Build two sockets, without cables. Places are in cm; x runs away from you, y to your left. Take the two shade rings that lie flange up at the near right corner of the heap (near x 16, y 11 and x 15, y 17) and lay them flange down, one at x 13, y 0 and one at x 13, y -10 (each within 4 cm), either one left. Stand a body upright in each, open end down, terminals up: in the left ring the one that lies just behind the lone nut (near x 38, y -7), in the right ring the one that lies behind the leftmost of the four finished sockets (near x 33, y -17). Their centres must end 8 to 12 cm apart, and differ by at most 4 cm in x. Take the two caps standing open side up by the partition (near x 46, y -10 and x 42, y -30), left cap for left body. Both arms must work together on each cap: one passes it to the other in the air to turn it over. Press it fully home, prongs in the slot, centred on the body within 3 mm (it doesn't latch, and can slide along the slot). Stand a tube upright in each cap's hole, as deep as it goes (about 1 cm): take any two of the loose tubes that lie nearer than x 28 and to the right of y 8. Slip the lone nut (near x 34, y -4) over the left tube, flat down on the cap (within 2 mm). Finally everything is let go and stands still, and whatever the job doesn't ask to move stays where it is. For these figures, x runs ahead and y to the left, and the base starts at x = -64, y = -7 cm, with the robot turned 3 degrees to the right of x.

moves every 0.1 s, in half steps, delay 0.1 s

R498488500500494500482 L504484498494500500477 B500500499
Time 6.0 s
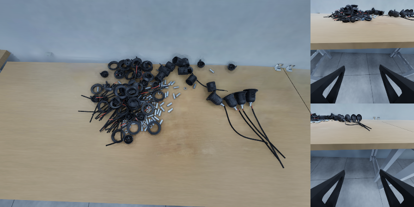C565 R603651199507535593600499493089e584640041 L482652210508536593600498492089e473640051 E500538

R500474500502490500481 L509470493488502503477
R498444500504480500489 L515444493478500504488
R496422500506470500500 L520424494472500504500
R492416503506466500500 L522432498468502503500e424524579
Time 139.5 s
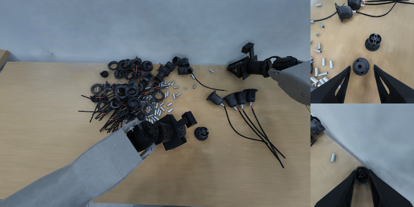C565 R593641365455567559580500561035e618558235 L524634284560576524537500407060e414564200 E500562

L499488506502528504500
L491492513505536508500
L485496517505538510500
L486494521505538510500
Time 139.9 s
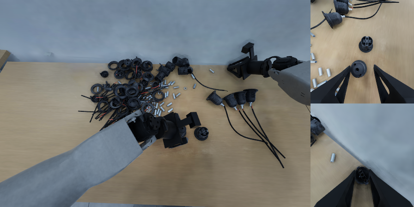C565 R593641365455567559580500561035e618558235 L526632282563577510517499401060e412561208 E500562

L490492519505538508500
L491494515505540508500
L491494515507540507500
L489494517507538507500
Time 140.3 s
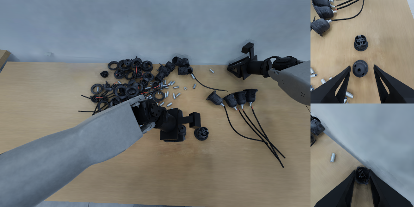C565 R593641365455567559580500561035e618558235 L526631283560579494488501401060e412557221 E500562

L489494515505538508500
L491494513505538508500
L495494512505538508500
L497494512505538508500
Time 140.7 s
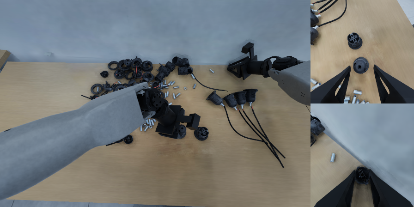C565 R593641365455567559580500561035e618558235 L523631283553582479462501408060e413554230 E500562

L501494512505540508500
L499494512505540508500
L499494514504538506500
L499494512504530506500e524498526
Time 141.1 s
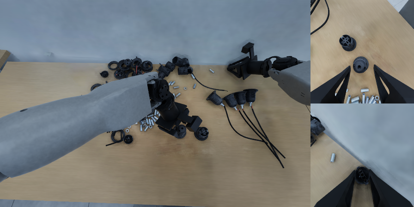C565 R593641365455567559580500561035e618558235 L523631284542585467437501422060e417552239 E500562

L499498508502522506500
L502504500502512502500
L501512494500506502500
L501512494
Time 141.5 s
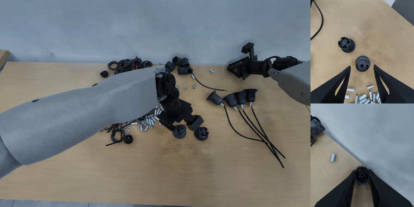C565 R593641365455567559580500561035e618558235 L524630285536586463428501431060e421552243 E500562

L503514494
L501510494
L501512494
L499514494
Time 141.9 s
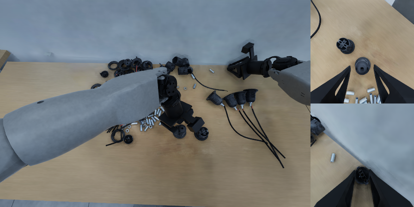C565 R593641365455567559580500561035e618558235 L525632284536586463427500431060e422553243 E500562

L499512494
L499508494
L498506496
L498504498
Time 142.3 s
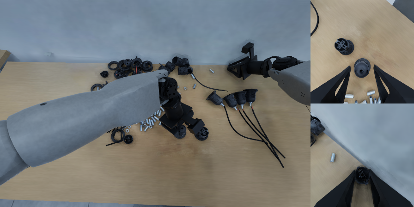C565 R593641365455567559580500561035e618558235 L525633283536586463427500431060e422554242 E500562

L498502498
L496502498
L498502498
hold
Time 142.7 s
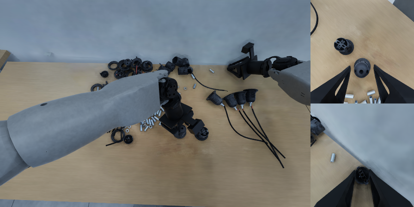C565 R593641365455567559580500561035e618558235 L525633283535586463427500431060e422554242 E500562

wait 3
L500498500502500500495
L500498500500500500495
L498500500500500500494
L500498500500500500494
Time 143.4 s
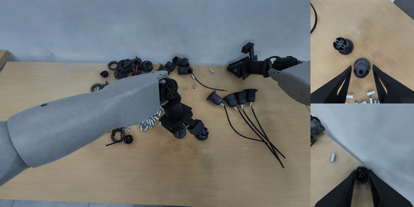C565 R593641365455567559580500561035e618558235 L525634283535586463427500432055e422554242 E500562

L500496500500500500494
L500498500500500500494
hold
hold
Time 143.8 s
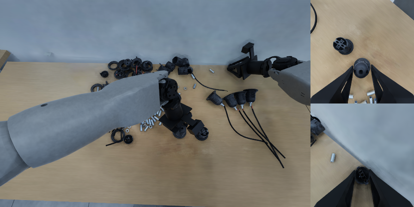C565 R593641365455567559580500561035e618558235 L525634283535586463427500432045e422554242 E500562

hold
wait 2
L500498500500500500495
L500498500500500500495
L500498500500500500494
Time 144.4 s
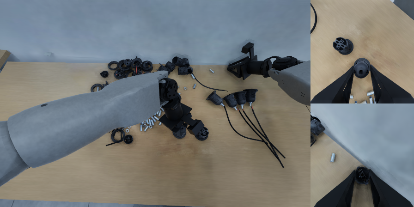C565 R593641365455567559580500561035e618558235 L525634283535586463427500432040e422554242 E500562

L500498500500500500494
L500498500500500500494
L500498500500500500494
L500498500500500500495
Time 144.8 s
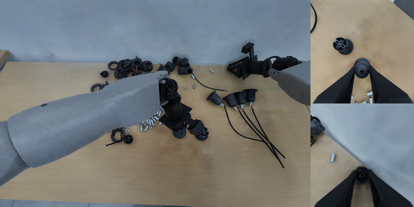C565 R593641365455567559580500561035e618558235 L525634283535586463427500432036e422554242 E500562

L500498500500500500507
hold
hold
hold
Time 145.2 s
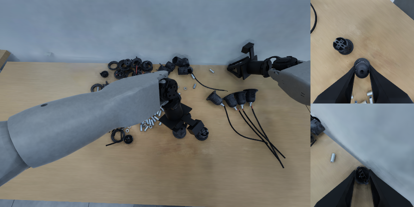C565 R593641365455567559580500561035e618558235 L525634283535586463427500432036e422554242 E500562

hold
L500498500500500500522
L500498500500500500522
L500498500500500500513
hold
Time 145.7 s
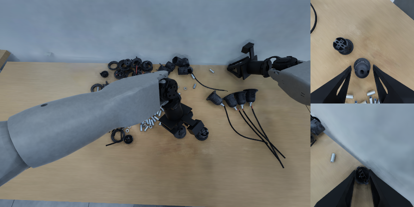C565 R593641365455567559580500561035e618558235 L525634283535586463427500432056e422554242 E500562

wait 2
R502490496
R503480494
R509460487 L500490500
R516450479 L500482500
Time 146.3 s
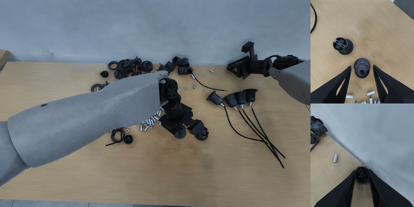C565 R592639365454567559579500561035e619558234 L525634283535586463427500432057e422554242 E500562

R511446469497498512490 L500460502
R503452462494498523490 L500444502500498498500
R488460455493496531490 L503436512503494488500
R478468448493494535490 L507436517504490480500
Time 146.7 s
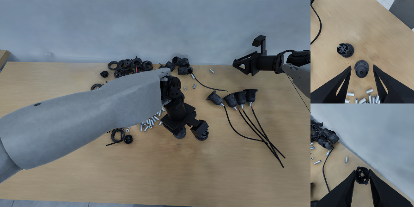C565 R592627360446562557578510562035e627558226 L526627282536586463427502432057e420553242 E500562

R473470446491494537490 L509444515504486472500
R474470448491494537490 L513452511503486466500
R474470450491494537490 L513458507503484464491
R476468452491496537490 L512456505501484466491
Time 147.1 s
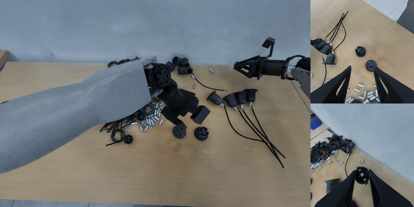C565 R586620350429548551569534564035e630560219 L530614288557577472436520425054e414551238 E500562

R474466452491496537490 L512452505501486466495
R474466450491494537490 L515450511503486464500
R472468448491494537490 L515450513505484463500e487508459
R474468450491494537490e485520465 L515454509503484466500e491512459
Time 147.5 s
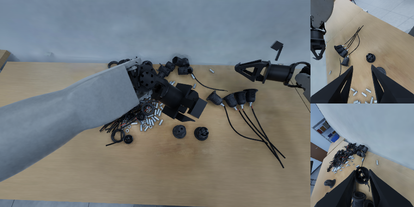C565 R581613342417532546556552564035e630562213 L533605290576562480450535421047e410551233 E500562

R472468450491494539490e479520464 L516456505503486464500
R466468453489496539490 L517454507503486464500
R460468449489494539490 L517452509503486464500
R464466449491494539490 L517448513503484464500
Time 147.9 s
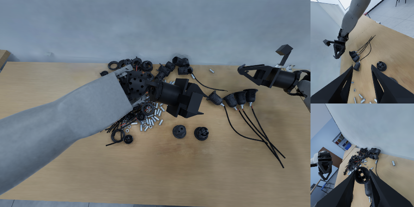C565 R578605333410512542538569562035e628566207 L537596293591541491470549418047e409553225 E500562

R468466451491494539490 L519450512503484464500
R470464452491494539490 L519450510503486464500
R468464453491494539490 L525452508503488466500
R468466451491494539490 L527456510501488468500
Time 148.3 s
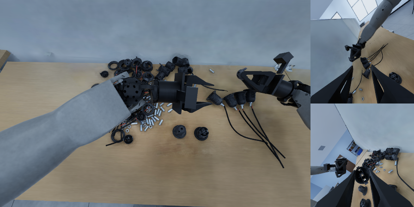C565 R571597323408486537512581558035e624569200 L540584297599514503495557418047e410556220 E500562

R468466451491494541490 L531470507500490478500
R468466451491494541490 L533484505499494486500
R468464453491494539490 L528490504499498494500
R468462453491494539490 L520494504
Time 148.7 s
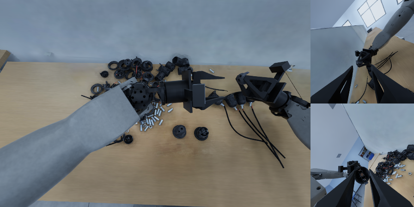C565 R565590313414463535486584553035e618573192 L545578298600500509507557418047e414560217 E500562

R472464454491496537490 L510496503e514508497
R475470460493496533490 L504500504e510506495
R479478468494496525490 L502498504
R484482475496498520490
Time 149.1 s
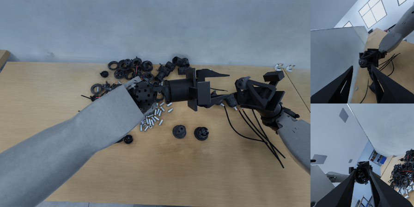C565 R561583306423447535466581548035e613575186 L547577299600498509509557418047e417562217 E500562

R488482479498498518490
R491482483497498514490e501498488
R491486487497498512490e509496491
R493490489499498508490
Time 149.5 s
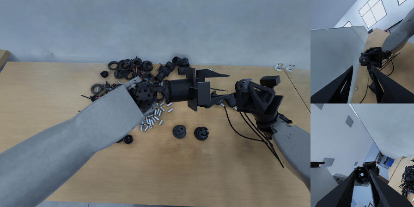C565 R558579302430438535454577545035e610576182 L547577299600499509508557418047e417562217 E500562

R499492492499500506490
R497490490497500508490
R495488488497498510490
R495492490499498508490e514494499
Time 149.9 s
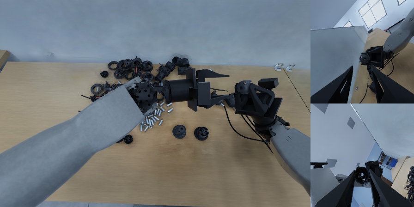C565 R557578300433435536450575544035e611576180 L547578299600499509508557418047e417562217 E500562

R498496496e516494503
hold
R508496505
R504496502
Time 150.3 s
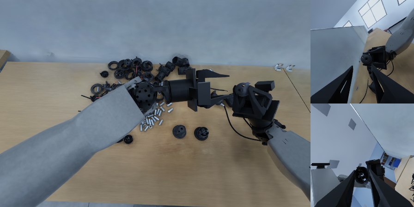C565 R555578298435433536447574542035e611576180 L547578299600499509508557418047e417562217 E500562

R502496502
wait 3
L510500497
L519502492
L529502492
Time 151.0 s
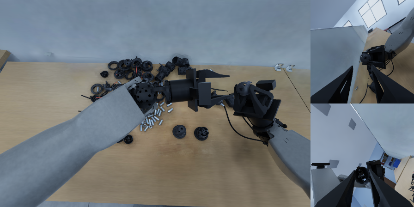C565 R556578299435433536448574543035e612576180 L548578299600499509508557418047e417562217 E500562

L531502491500502500500
L530500494
L522498498
L518496500
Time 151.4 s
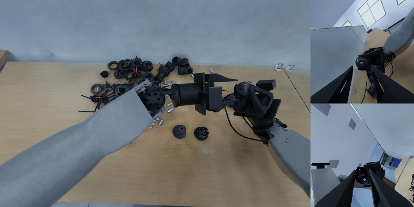C565 R556578299435433536448574543035e612576180 L553579297600500509507557418047e421564217 E500562

L516496503
L516496503
L518496502
L512496501
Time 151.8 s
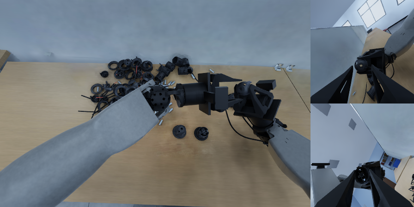C565 R556578299435433536448574543035e612576180 L556580297600500508507557418047e423566218 E500562

L508494501
L504496502
L504496502
L502496502
L502496502
L502496502
L502496502
L500496500
hold
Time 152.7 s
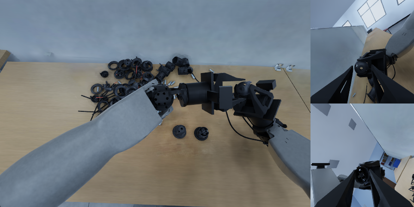C565 R556578299435433536448574543035e612576180 L558579297600500508507557418047e425566219 E500562

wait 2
L500498500
L502498502
L502498502
L502496502
Re514494503 L502496502498500502475
Re514494503 L502498502498500502475
L502498500500500500488
L500498500500500500489
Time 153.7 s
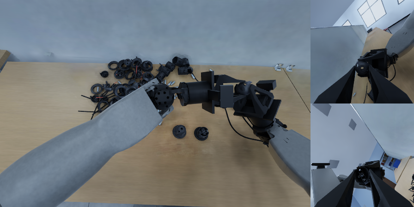C565 R556578299435433536448574543035e613575180 L558579298600501509507557418035e425566219 E500562

L500498498500500500489
R498500498500500500516
R498500498500500500516
R500498500500500500513
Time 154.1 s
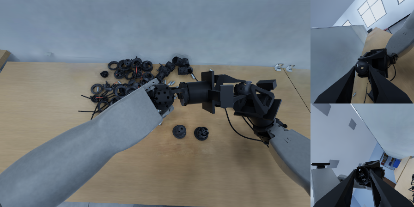C565 R556578299435433536448574543042e613575181 L558579298600500509507557418035e425566219 E500562

hold
hold
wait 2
R508506497 L496498500
R513512493 L492498499
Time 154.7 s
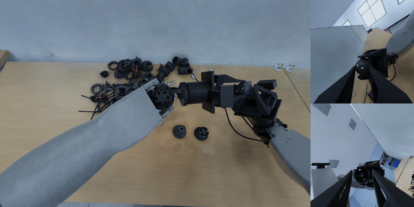C565 R557578299435433536448573543049e614575181 L558579298600500509507557418035e425566219 E500562

R523526486504500496500 L486504497500502504490
R526540480507500491500 L482508496499504510490
R523544484515498483500 L477522494500508522490
R513538489522496476500 L479534494501512530490
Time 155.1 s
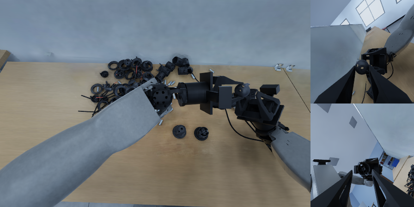C565 R561583295433433532450573547049e616574182 L556581297600506507502557418035e423565220 E500562

R508532495528496474500 L484534495503514534490
R508528497530496473500 L486532497503514536490
R506530498530496473496 L486532497503514536490
R506532496530494473500e532480543 L486532497503516536490
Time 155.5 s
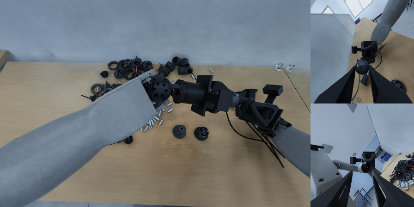C565 R562590293420442517462571560049e621572188 L553590294595530497480554418035e420561225 E500562

R505534494528494474500e533480539 L486534497503516536490
R510530495528496472500 L484532501503514536490
R512528499530496473500 L484534501503514536490
R507532493530494473500 L486534499503514536490
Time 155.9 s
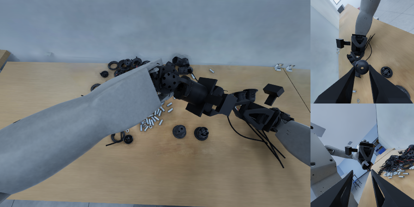C565 R562598291410456504472563572046e626569195 L551598292583554487457547423035e420558233 E500562

R503532494530496473500 L488534499501514536490
R503532492528496474500e530478522 L490532499501514536490
R505532492528496474500e536474521 L494530499503514536490
R509534491530494473500 L494530501503514536490e535498535
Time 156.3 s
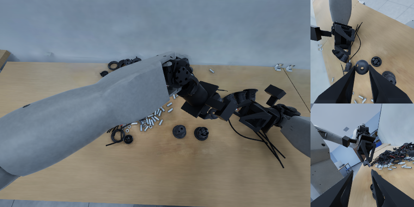C565 R562606288404474493480552583046e630566199 L546607290564574479439533428035e423556240 E500562

R512528499530496473500 L492530501503514534490e539498533
R508528497530496473500 L496532496501514534490
R505530492530494473500 L495534492501514532490
R505532490528494474500e533476507 L498532496502514528490
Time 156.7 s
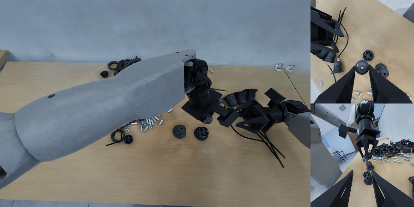C565 R564613288401495487486535592046e635563201 L543615288540588474425515436035e429555246 E500562

R505532490528494474500e533474505 L503528492502508518490
R509530491528494476500 L507528487501504510490
R508510501519498486500 L505516490
R504512498515496487500 L503512492
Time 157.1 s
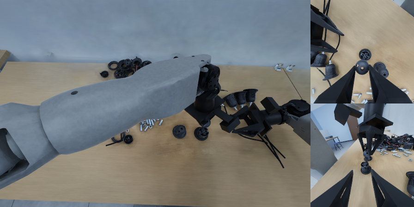C565 R565620285402515484487520597046e640559201 L544621287528592473420507440035e434555250 E500562

R501520494519496482500 L503508494
R501518494519496484500 L503510494
R501508494509498491500 L504506496
R501508494507498493500 L504504496
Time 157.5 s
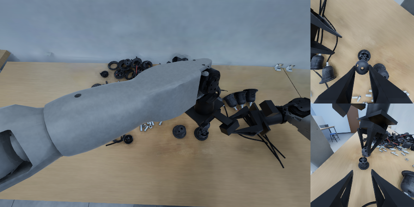C565 R565623285405527485487510599046e643558201 L544623286527592473420506440035e435556249 E500562

R501512494509498491500 L502502496
R499514494513498489500
R501514492511498489500
R501510492507498493500
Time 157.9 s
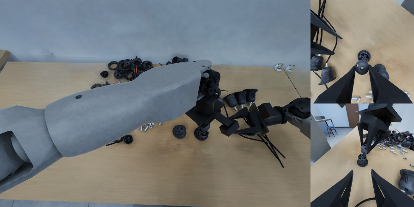C565 R566625285407534486486503599046e644557200 L544623286527592473420506440035e435556249 E500562

R501508494506498496500
R499504494
R498500496
hold
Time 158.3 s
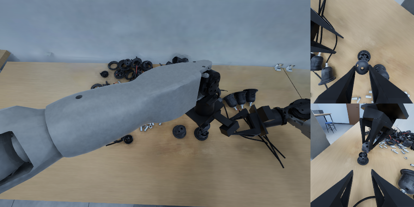C565 R566627284408537487485500599046e645556200 L544623285527592473420506440035e435556249 E500562

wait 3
L502502498
L502504496
L503508494
L503512492
L501510494
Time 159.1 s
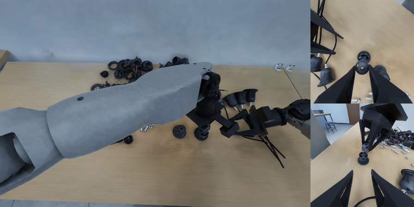C565 R566627284408537486485500599046e645556200 L545625285527592473420506440035e435556248 E500562

L501508494
L501508494
L500506496
L501508494
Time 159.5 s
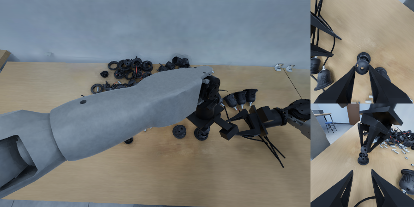C565 R566627284408537486485500599046e645556200 L545627284527592473420506440035e436557248 E500562

L502508496
L502506496
hold
hold
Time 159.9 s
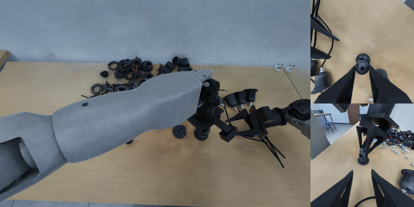C565 R566627284408537486485500599046e645556200 L545628283527592473420506440035e436558247 E500562

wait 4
L500500500
L500502498
L502502496
L501504494
L501504494
L500504496
L500506498
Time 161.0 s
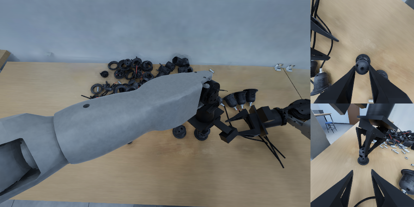C565 R566627284408537486485500599046e645556200 L546629282528592473420506440035e436558247 E500562

L498506496
L498506498
L498506498
L498506496
L498506496
L498506496
L496506496
L498504498
L498504498
L498504498
L496504498
L498504498
L498504498
L498504498
L496504498
L498504496
L498504496
L498502496
L498502494
L498502494
L498502494
L498502494
L498500494
L500492500
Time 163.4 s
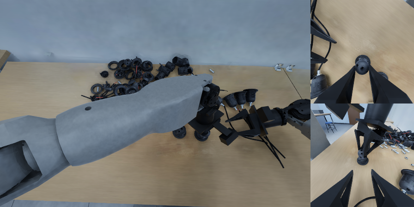C565 R566627284408537486485500599046e645556200 L546631280527592473420506440035e437558246 E500562

L501488506
L501492506
L500494504
L500496502
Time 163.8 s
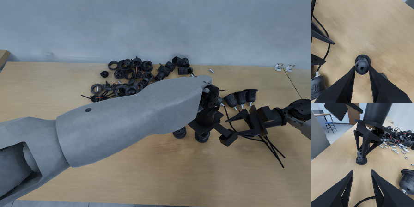C565 R566627284408537486485500599046e645556200 L546631280527592473420506440035e436559246 E500562

L500496500
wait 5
L500500500
L500502500
L498504498
L498506496
L498508496
L498506496
L498506496
L498506496
L498504498
L498504498
L498504498
hold
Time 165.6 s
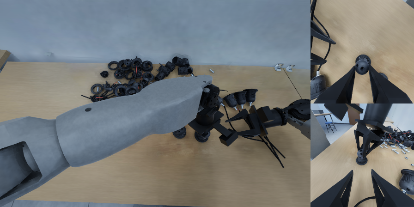C565 R566627284408537486485500599046e645556200 L546631280528592473420507440035e436559246 E500562

hold
hold
hold
L498500500500500500525
L498500500500500500525
